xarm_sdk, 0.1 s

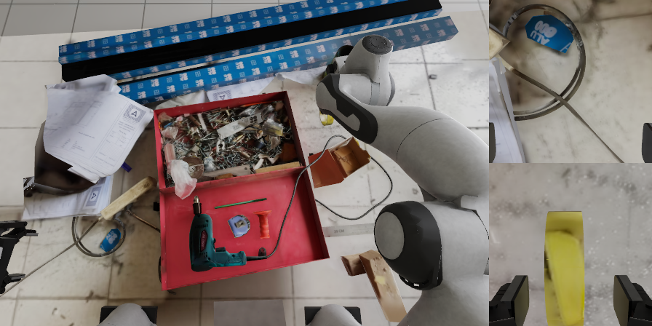R 712 -350 89, 0 0 -100, 15 -99 0, 50. L 234 463 294, 0 0 -100, -99 11 0, 83. Camera 279 -41 927, 27 0 -96, 0 -100 0
right.set_servo_cartesian([712.4, -349.9, 88.9, 179.9, 0.0, 8.4])
right.set_gripper_position(499)
left.set_servo_cartesian([233.8, 462.8, 294.2, 179.8, -0.3, -96.1])
left.set_gripper_position(835)

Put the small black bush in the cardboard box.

right.set_servo_cartesian([709.4, -350.7, 116.9, 180.1, 0.1, 8.1])
right.set_gripper_position(500)
left.set_servo_cartesian([234.0, 463.1, 294.4, 179.8, -0.3, -96.1])
left.set_gripper_position(836)
